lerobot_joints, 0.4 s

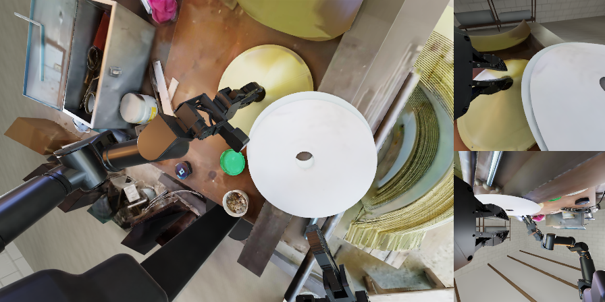R joints 2 -69 57 -81 65 -17 -68, 256 -260 190, 52 85 0, 0 0 100, 27. L joints -16 24 -49 -94 -62 31 -47, 483 89 91, 56 -16 -81, -79 21 -58, 21. Camera 468 -117 707, -30 28 -91, 48 -79 -40
{"right_j1.pos": 2.1, "right_j2.pos": -69.5, "right_j3.pos": 56.6, "right_j4.pos": -81.4, "right_j5.pos": 64.7, "right_j6.pos": -17.4, "right_j7.pos": -68.3, "right_grip.pos": 26, "left_j1.pos": -15.6, "left_j2.pos": 24.0, "left_j3.pos": -48.5, "left_j4.pos": -94.2, "left_j5.pos": -62.4, "left_j6.pos": 30.6, "left_j7.pos": -46.9, "left_grip.pos": 20}

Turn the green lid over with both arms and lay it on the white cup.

{"right_j1.pos": 2.1, "right_j2.pos": -69.5, "right_j3.pos": 56.6, "right_j4.pos": -81.4, "right_j5.pos": 64.7, "right_j6.pos": -17.4, "right_j7.pos": -68.3, "right_grip.pos": 27, "left_j1.pos": -1.5, "left_j2.pos": 25.0, "left_j3.pos": -45.5, "left_j4.pos": -113.7, "left_j5.pos": -65.9, "left_j6.pos": 50.9, "left_j7.pos": -58.8, "left_grip.pos": 21}
